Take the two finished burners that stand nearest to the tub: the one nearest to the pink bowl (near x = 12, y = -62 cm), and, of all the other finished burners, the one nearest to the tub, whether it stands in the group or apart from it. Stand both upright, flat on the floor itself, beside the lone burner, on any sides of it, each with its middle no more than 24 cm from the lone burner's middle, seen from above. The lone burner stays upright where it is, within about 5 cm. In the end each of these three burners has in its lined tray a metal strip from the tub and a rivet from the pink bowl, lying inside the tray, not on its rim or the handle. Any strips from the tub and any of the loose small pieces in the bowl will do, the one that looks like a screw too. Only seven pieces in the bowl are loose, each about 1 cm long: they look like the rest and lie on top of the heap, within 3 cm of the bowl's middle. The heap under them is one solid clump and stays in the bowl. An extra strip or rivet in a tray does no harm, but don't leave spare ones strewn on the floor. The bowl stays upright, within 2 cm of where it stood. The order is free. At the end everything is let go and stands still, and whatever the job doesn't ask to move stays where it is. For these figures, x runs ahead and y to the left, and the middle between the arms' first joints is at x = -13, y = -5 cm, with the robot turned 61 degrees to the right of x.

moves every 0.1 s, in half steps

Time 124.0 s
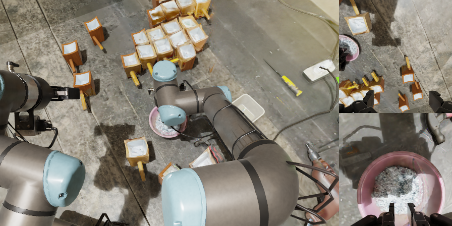C563 R501738366500600500503500400024 L430649339499587550400500498088

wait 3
R500526500
R498576500
R498602500
R498592498
R499566496
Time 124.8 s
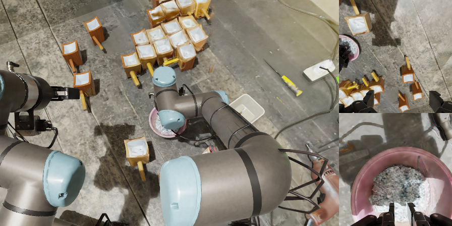C563 R501747366500600500503500400024 L430649339499587550400500498088

R499540496
R499520496
R499510496
R498506498
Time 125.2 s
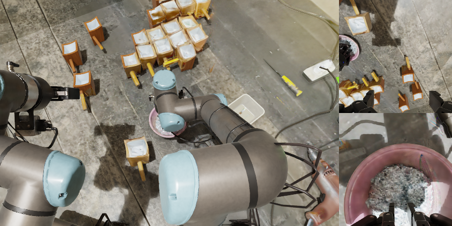C563 R501750366500600500503500400024 L430649339499587550400500498088

R498504498
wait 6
R500502500
hold
R500504500
R500506500
R500508500
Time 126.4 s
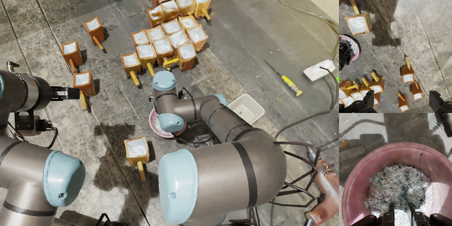C563 R501751366500600500503500400024 L430649339499587550400500498088

R500508500
R500508500
R500506500
R500506500
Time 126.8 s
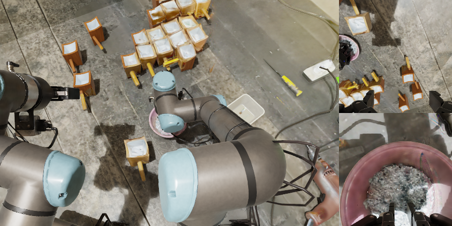C563 R501752366500600500503500400024 L430649339499587550400500498088

hold
hold
hold
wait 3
R500500500500502500491
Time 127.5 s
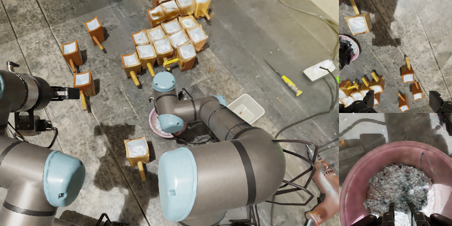C563 R501752366500600500503500400024 L430649339499587550400500498088

R500500500500500500491
R500500500500502500486
R500500500500500500486
R500500498500500500486
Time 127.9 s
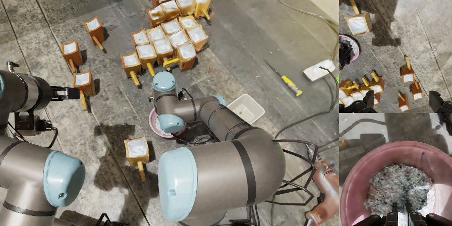C563 R501752366500600500503500400014 L430649339499587550400500498088

R500500498500500500490
R500500498500500500488
R500500498500500500490
R500500498500500500492
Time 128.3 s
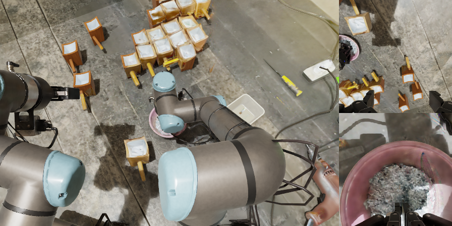C563 R501752366500600500503500400007 L430649339499587550400500498088

R500500498500500500493
R500500498500500500493
hold
R500490498
R500482498
R500472498
R500462502
R499444504
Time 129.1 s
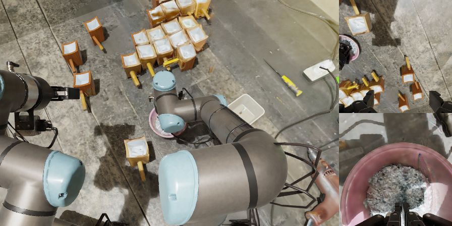C563 R501750366500600500503500400007 L430649339499587550400500498088

R499432504
R499442504
R500456502
R500472502
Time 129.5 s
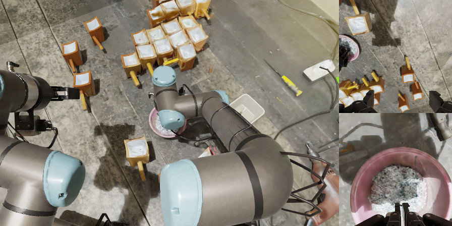C563 R501744366500600500503500400007 L430649339499587550400500498088

R500482502
R500490502
R499492504
R499494504
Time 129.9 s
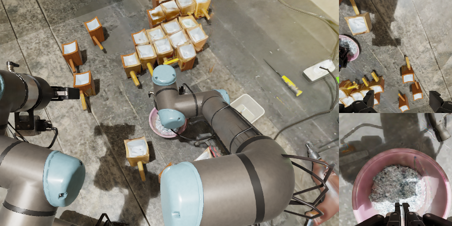C563 R501743366500600500503500400007 L430649339499587550400500498088

R500496502
hold
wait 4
R509494496
R530474479500496500493
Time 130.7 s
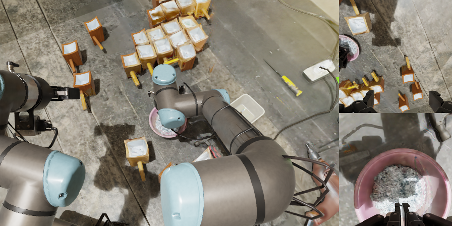C563 R501742366500600500503500400007 L430649339499587550400500498088

R562444455500492500493
R597416421498486500493
R624394385498480500493
R641384350500476500493
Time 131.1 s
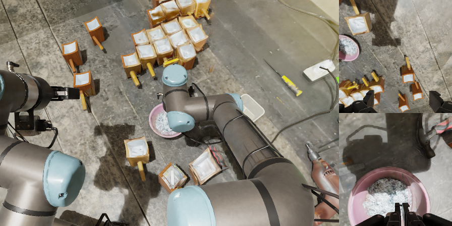C563 R511733358500600500508500400007 L430649339499587550400500498088

R646390320500474500493
R612420352500480500493
R602436338500478500493
R591456332500478500493
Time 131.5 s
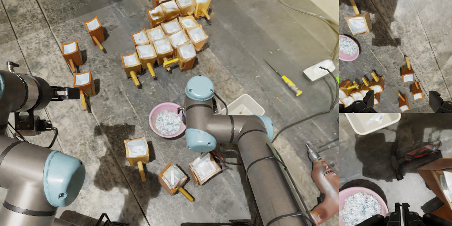C563 R526721339500600500518500402007 L430649339499587550400500498088

R583470322500476500493
R570484326500476500493
R553498347498480500493
R536506385498484500493
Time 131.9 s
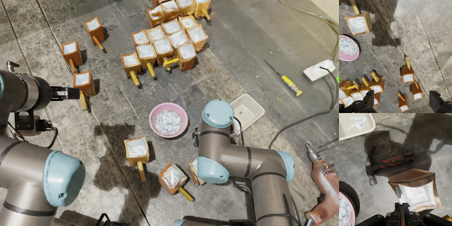C563 R535718319500600501528501404007 L430649339499587550400500498088

R520508424498490500493
R513508456500494500493
R506506477
R504504489
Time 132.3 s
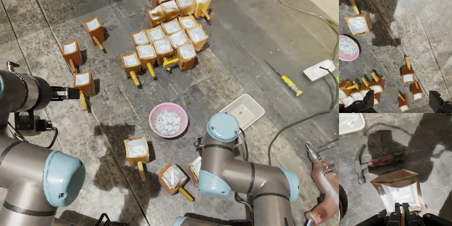C563 R537719312500600500531500405007 L430649339499587550400500498088

R501502494
hold
hold
hold
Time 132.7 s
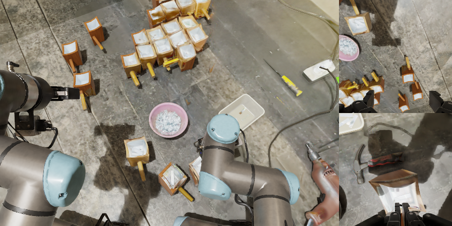C563 R537719311500600500531501405007 L430649339499587550400500498088

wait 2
R500510500
R500520500
R500530500
R500536500
R500540500
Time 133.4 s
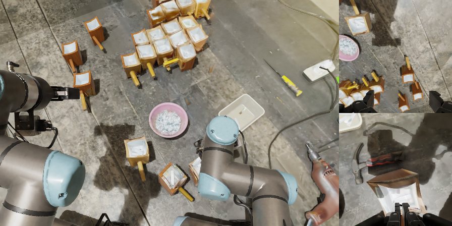C563 R537722311500600500531500405007 L430649339499587550400500498088

R500542500
R500542500
R500542500
R500542500
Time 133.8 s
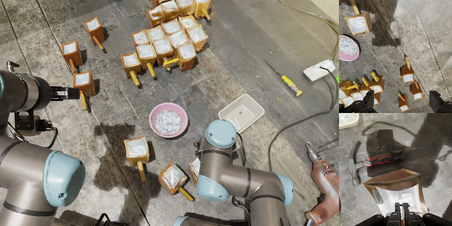C563 R537727311500600500531500405007 L430649339499587550400500498088

R500542500
R500532502
R500522502
R500512502
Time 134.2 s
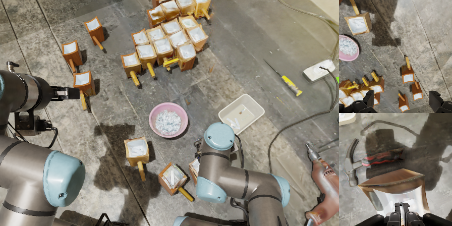C563 R537731311500600500531500405007 L430649339499587550400500498088

R500506502500500500514
R500502500500500500511
R500502500500500500511
R500500500500500500511
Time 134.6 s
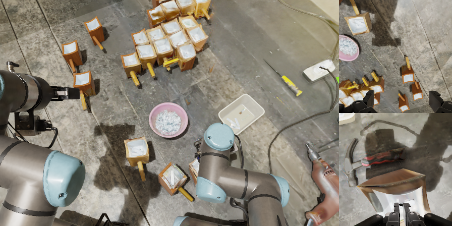C563 R537732311500600500531500405015 L430649339499587550400500498088

R500476500500500500509
R500454500
R500436500
R500424500
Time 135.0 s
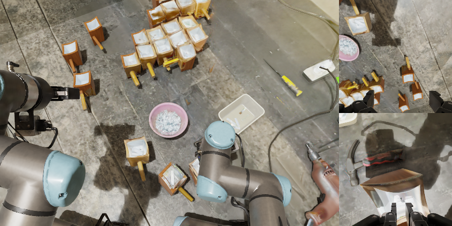C563 R537728311500600500531500405018 L430649339499587550400500498088

R500440500
R500458500
R500474500500500500506
R500486500500500500506
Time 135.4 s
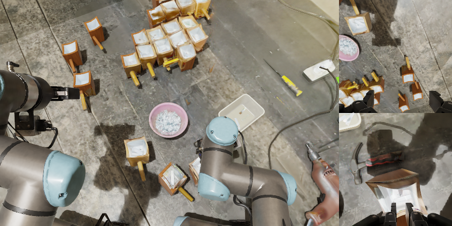C563 R537722311500600500531500405018 L430649339499587550400500498088

R500492500500500500506
R500494500500500500506
R500496500
hold
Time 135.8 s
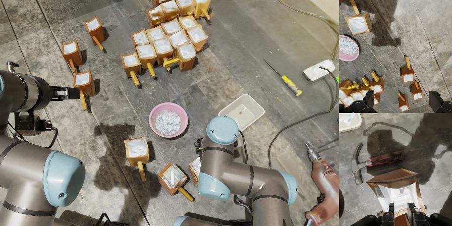C563 R537721311500600500531500405024 L430649339499587550400500498088

hold
hold
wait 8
R500466500500500500511
R500432500500500500511
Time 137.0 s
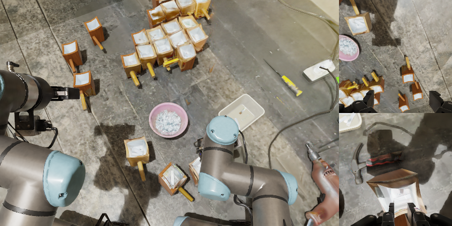C563 R537721311500600500531500405024 L430649339499587550400500498088

R500404500500500500520
R500386500500500500520
R500410500500500500514
R500436500500500500509
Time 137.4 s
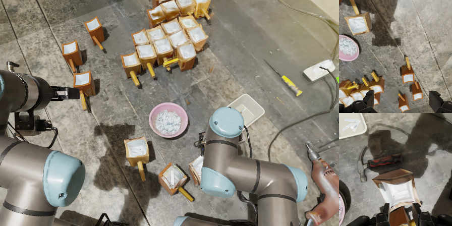C563 R537709311500600500531500405042 L430649339499587550400500498088

R500462500
R500480500
R500488500
R500494500
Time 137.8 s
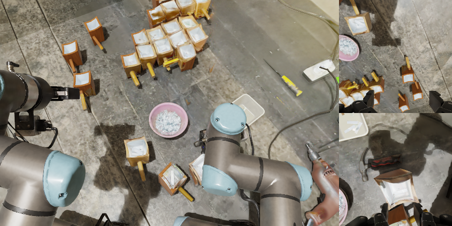C563 R537706311500600500531500405044 L430649339499587550400500498088

hold
hold
hold
hold
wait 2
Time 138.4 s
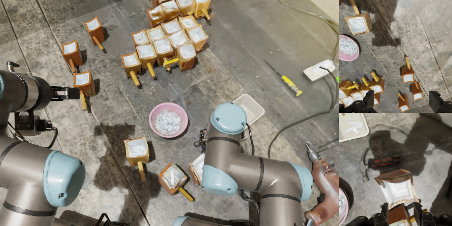C563 R537705311500600500531500405044 L430649339499587550400500498088

hold
hold
hold
hold
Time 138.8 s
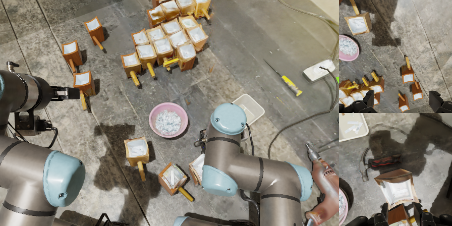C563 R537706311500600500531500405044 L430649339499587550400500498088

hold
hold
hold
hold
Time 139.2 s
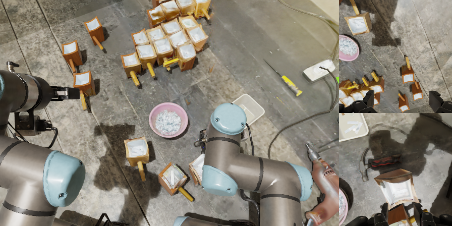C563 R537706311500600500531500405044 L430649339499587550400500498088

hold
hold
hold
hold
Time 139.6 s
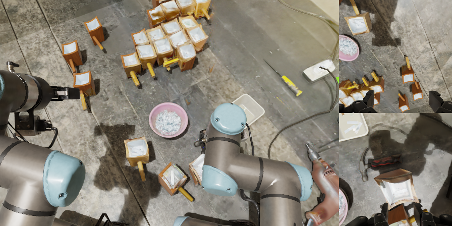C563 R537706311500600500531500405044 L430649339499587550400500498088

done
